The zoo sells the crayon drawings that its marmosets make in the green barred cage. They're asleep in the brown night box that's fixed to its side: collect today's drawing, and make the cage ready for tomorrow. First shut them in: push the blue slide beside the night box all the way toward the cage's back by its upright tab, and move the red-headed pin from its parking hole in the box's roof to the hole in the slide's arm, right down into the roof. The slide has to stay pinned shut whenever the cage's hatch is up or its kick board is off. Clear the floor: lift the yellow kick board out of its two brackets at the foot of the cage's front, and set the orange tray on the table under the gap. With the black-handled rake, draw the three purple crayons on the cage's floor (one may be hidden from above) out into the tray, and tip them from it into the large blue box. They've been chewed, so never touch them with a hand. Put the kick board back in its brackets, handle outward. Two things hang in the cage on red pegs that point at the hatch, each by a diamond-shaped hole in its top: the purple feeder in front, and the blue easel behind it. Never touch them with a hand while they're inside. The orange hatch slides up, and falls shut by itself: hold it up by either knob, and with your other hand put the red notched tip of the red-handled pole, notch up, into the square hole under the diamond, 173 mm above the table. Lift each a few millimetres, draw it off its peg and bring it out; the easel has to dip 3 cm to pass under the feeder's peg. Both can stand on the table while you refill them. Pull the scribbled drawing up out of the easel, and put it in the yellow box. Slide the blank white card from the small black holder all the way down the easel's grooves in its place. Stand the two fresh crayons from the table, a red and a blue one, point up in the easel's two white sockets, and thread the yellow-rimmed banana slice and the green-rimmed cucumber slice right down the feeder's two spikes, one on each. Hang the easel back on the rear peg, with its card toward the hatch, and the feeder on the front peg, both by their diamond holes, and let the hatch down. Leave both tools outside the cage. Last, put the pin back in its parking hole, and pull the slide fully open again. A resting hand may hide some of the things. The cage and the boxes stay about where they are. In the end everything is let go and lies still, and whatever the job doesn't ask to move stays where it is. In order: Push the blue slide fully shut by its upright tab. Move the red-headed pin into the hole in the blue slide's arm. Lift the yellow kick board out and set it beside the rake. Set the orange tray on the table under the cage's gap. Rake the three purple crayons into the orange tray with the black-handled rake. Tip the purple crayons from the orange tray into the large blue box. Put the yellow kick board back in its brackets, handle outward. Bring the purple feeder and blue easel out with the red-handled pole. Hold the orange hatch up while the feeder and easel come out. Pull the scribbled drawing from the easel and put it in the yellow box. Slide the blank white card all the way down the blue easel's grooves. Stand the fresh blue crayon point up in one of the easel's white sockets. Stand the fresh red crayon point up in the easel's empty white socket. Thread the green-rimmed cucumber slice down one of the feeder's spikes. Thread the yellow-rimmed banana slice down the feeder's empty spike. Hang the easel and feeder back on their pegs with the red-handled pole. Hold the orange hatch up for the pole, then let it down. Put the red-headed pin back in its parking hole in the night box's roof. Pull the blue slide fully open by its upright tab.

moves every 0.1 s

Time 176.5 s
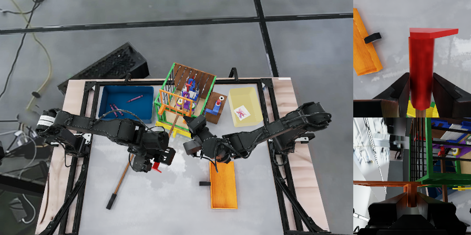C567 R503690331439515578516598493017 L480717300536592486415539536021

L494500488
L495500488
L497500492
L499500498
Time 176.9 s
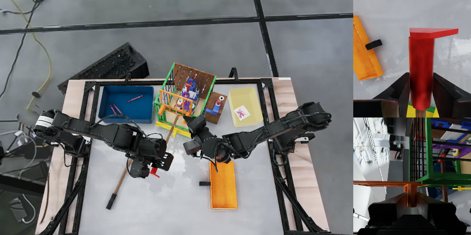C567 R503690331439515578516598493017 L478717296536592487415538536021

hold
hold
hold
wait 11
L494500487
